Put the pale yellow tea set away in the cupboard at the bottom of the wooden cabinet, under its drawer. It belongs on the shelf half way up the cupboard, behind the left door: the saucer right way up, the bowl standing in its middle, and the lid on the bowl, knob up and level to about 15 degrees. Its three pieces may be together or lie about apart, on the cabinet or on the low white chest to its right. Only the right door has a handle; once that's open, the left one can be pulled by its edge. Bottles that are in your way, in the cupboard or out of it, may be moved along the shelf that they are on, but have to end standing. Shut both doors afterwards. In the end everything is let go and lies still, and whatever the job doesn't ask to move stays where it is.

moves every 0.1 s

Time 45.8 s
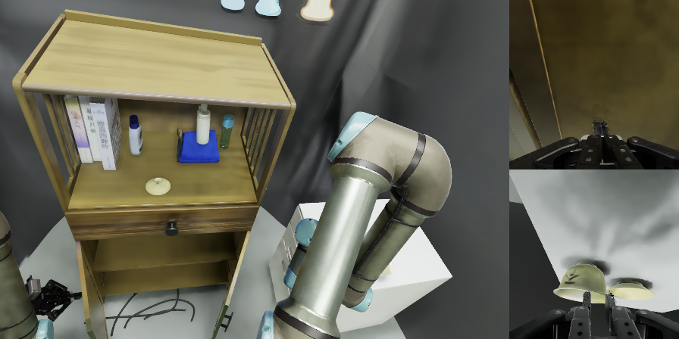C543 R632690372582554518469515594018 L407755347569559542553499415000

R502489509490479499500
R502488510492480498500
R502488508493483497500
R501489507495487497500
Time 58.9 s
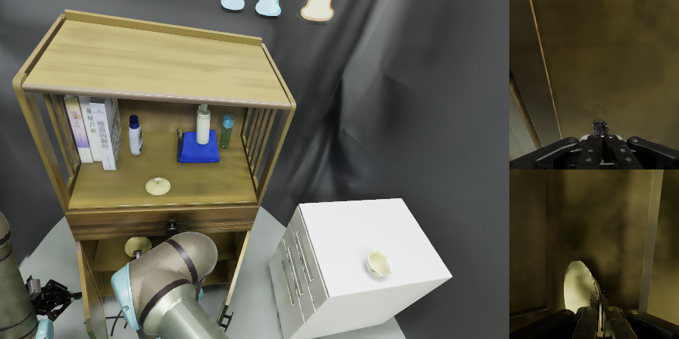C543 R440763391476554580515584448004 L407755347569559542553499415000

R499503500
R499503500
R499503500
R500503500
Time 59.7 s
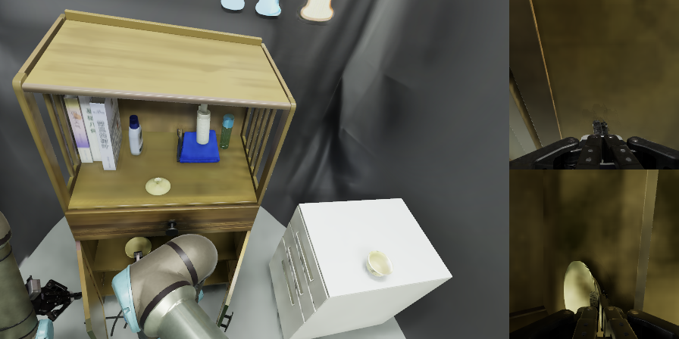C543 R440764391476554580515584448004 L407755347569559542553499415000

R499503500
R500503500
R500503500
R500503500
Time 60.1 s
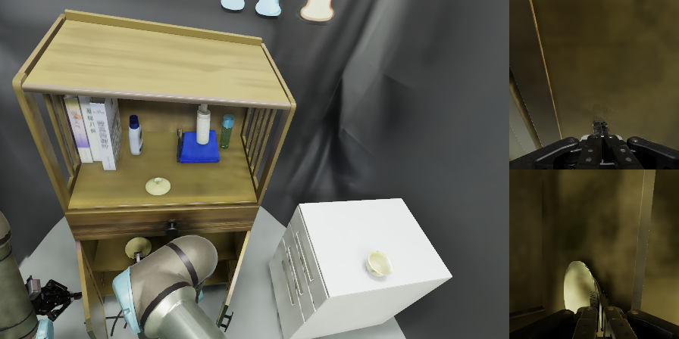C543 R440765391476554580515584448004 L407755347569559542553499415000

R499503500
R500500500
hold
hold
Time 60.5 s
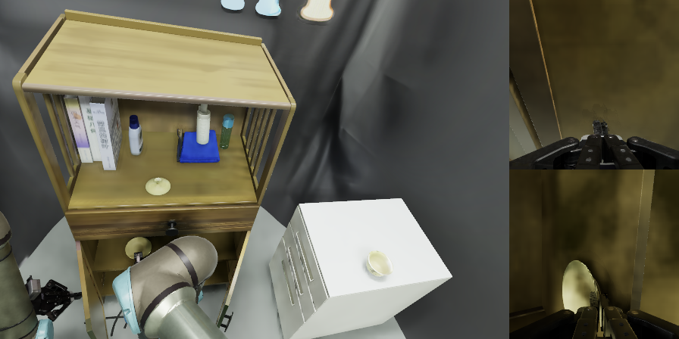C543 R440766391476554580515584448004 L407755347569559542553499415000

hold
hold
R499499500500500500514
R499499500500500500509
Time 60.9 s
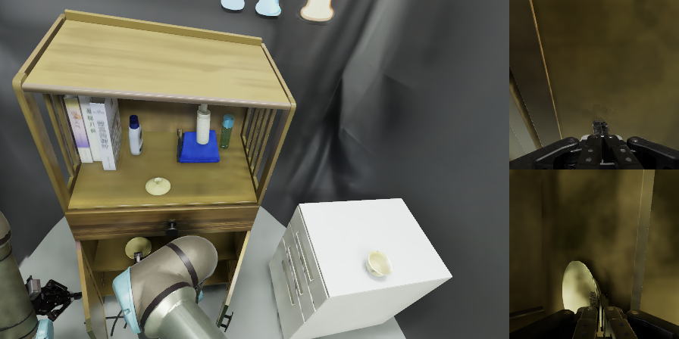C543 R440765391476554581515584448009 L407755347569559542553499415000

R499499500500500500509
hold
hold
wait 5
R503495493
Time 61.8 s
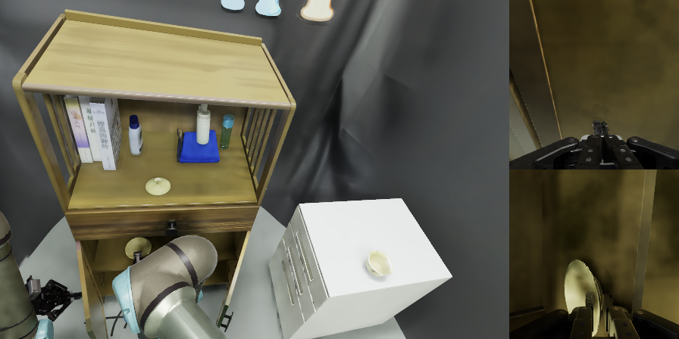C543 R439765391476554580515584448013 L407755347569559542553499415000

R506490486
R508484478
R507479476
R507471467497502500540
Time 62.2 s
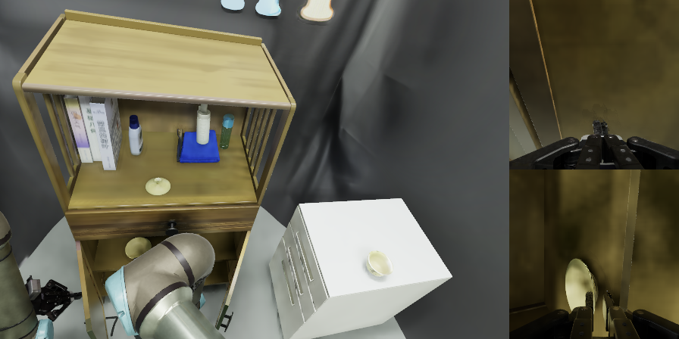C543 R442761383476555580516583447013 L407755347569559542553499415000

R507464460494504499540
R501463464488507497540
R495468474484509496540
R498461482483506496540
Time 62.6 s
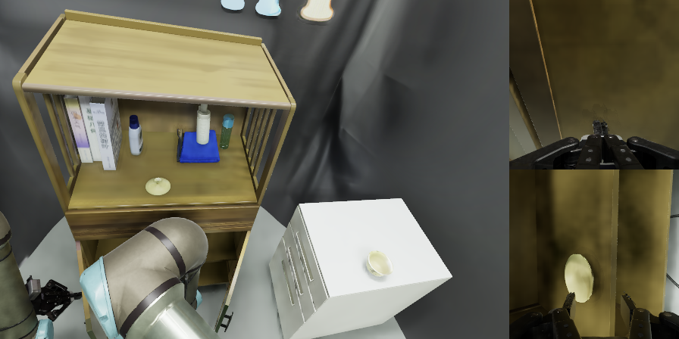C543 R443749370485568572513573433059 L407755347569559542553499415000

R507451482484502496536
R521444486490493498523
R529443492496487499510
R537445497501481501500
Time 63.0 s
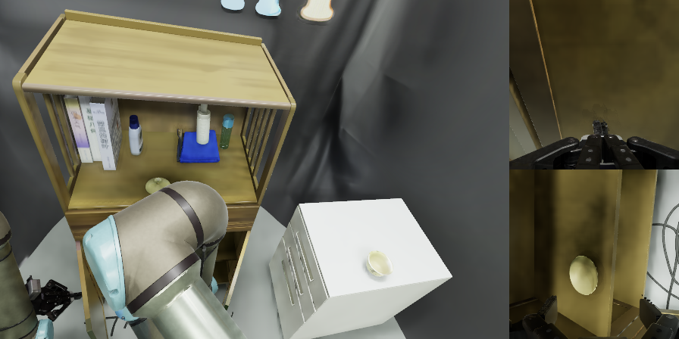C543 R450730365480576562522565427088 L407755347569559542553499415000

R537444498502480501500
R538445498503480502500
R538444498503480502500
R539445497503480502500
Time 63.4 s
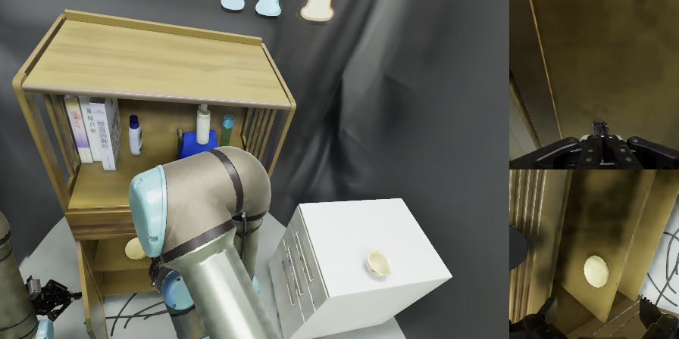C543 R464711363464574557538567437088 L407755347569559542553499415000

R539445498503481502500
R538446497503481502500
R538445498503481501500
R533452498502482501500
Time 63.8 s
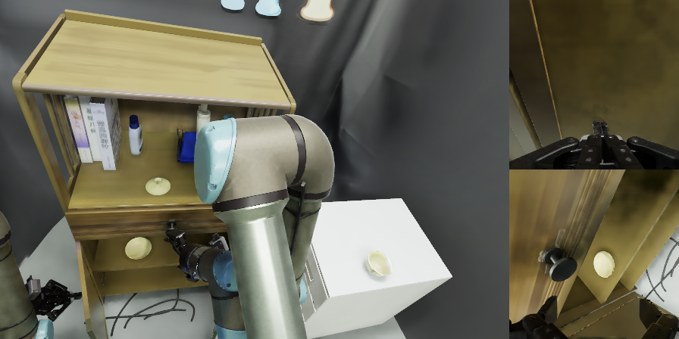C543 R478692361450572548551570450088 L407755347569559542553499415000

R529459498502485501500
R516477500501492501500
R507489501501497500500
hold
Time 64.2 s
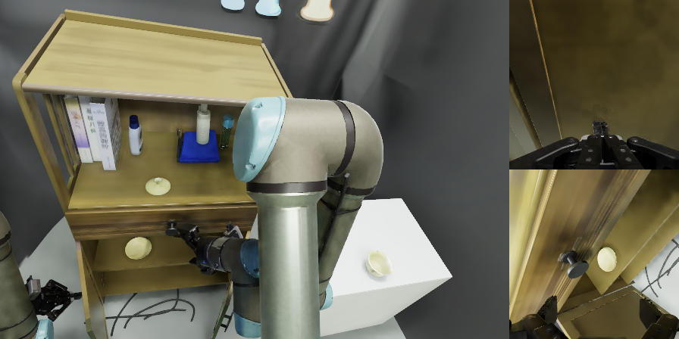C543 R483684360444571543555570456088 L407755347569559542553499415000

hold
R500498501
R500498501
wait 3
R501500501500501500500
R505501504499505500500
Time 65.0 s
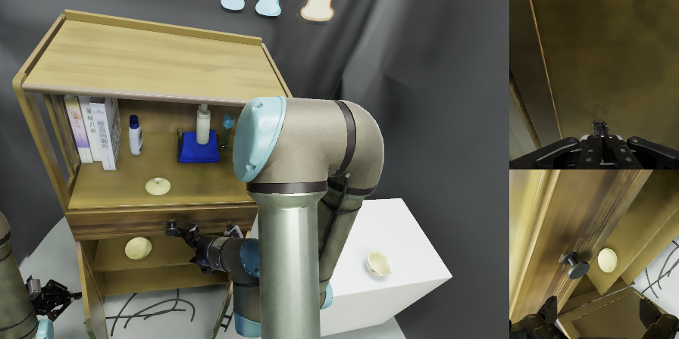C543 R484684361445571544555571455088 L407755347569559542553499415000

R510503507498510501500
R516505511496515501500
R521506513495519502500
R526506516494524502500
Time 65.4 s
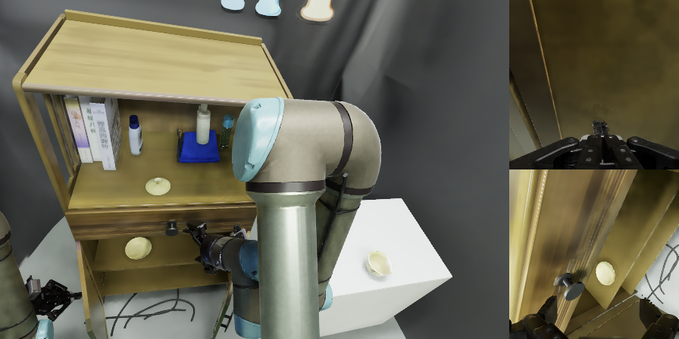C543 R490685365453572551544569443088 L407755347569559542553499415000

R530505518495528504500
R534504518495530505500
R537502518497531506500
R539501517497533507500
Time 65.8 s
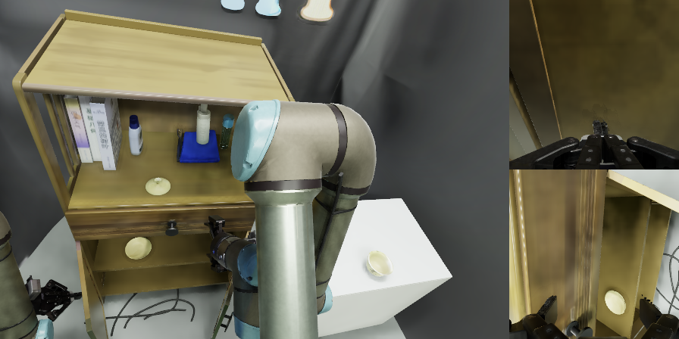C543 R502686371470572562514568428088 L407755347569559542553499415000

R540500515499534508500
R539498513500533509500
R538496511502531510500
R536494509502529510500
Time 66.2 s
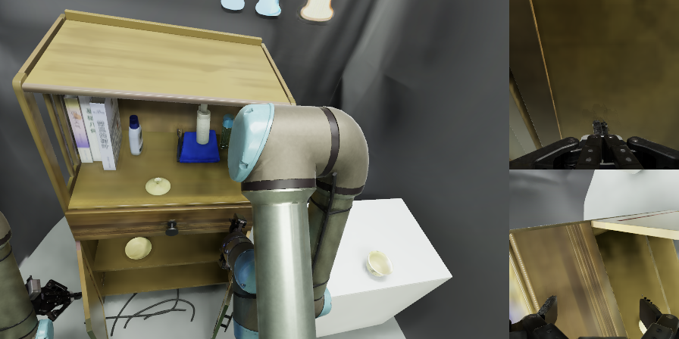C543 R516684376489569572477569431088 L407755347569559542553499415000

R534494507503527510500
R530494505503523509500
R525495504504519507500
R519497502503514505500
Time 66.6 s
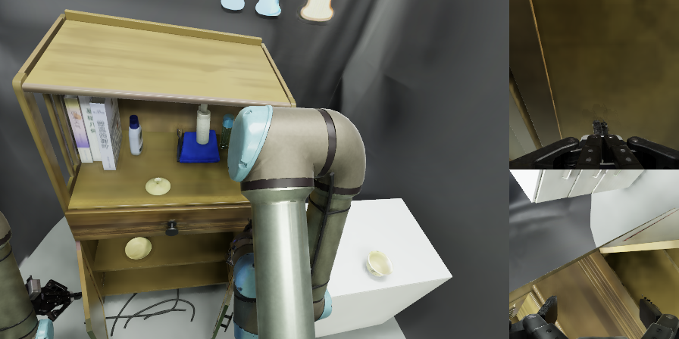C543 R527682377503565576452568444088 L407755347569559542553499415000

R512499501502509503500
R505500500500504502500
hold
hold
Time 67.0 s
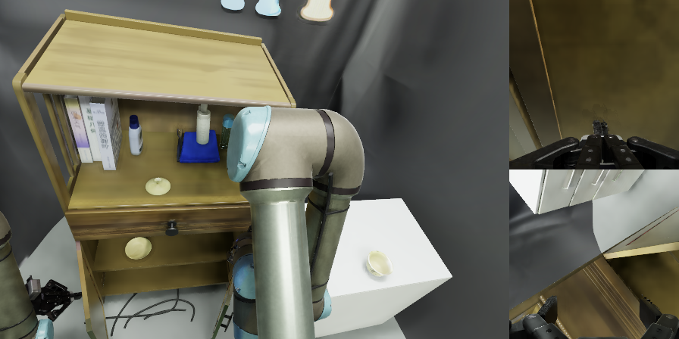C543 R529681377506564577447567448088 L407755347569559542553499415000

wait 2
R503501500500501500500
R510502504500505502500
R521504509501511504500
R533506514502518507500
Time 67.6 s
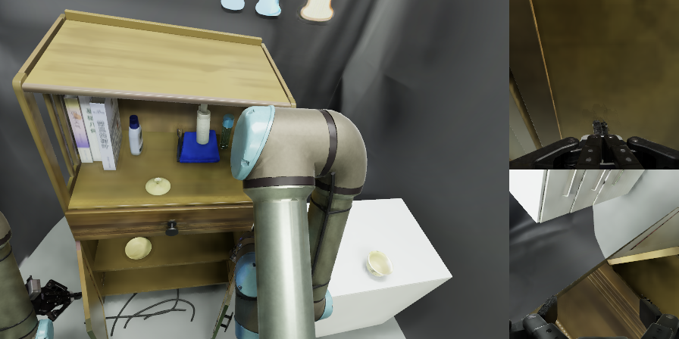C543 R533682379510564576441566453088 L407755347569559542553499415000

R543508516503523508500
R553509517504528510500
R561510517505532512500
R569511515507536513500
